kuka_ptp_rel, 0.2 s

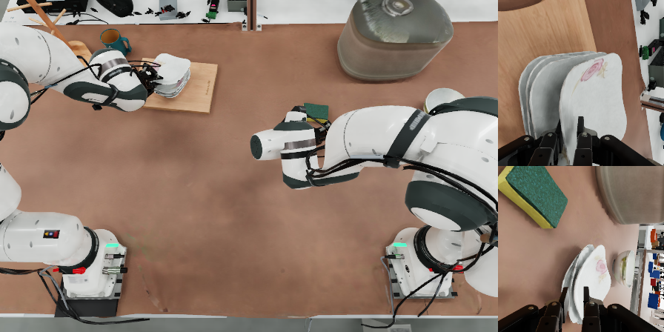R joints 75 28 -19 -122 -41 107 58, 385 -272 105, 39 -77 -51, 22 -46 86, 20. L joints -1 25 -15 -121 -130 166 56, 622 362 95, 60 -41 -68, 60 -34 73, 18. Camera -92 7 1032, 36 1 -93, 0 -100 -1

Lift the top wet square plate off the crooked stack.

R: PTP_REL {A1 -0.22, A2 3.29, A3 -0.02, A4 1.13, A5 0.71, A6 -1.30, A7 3.45}
R: GRIP(20.3)
L: PTP_REL {A1 0.88, A2 -3.16, A3 -0.34, A4 -3.46, A5 0.58, A6 -0.73, A7 -0.78}
L: GRIP(18.2)
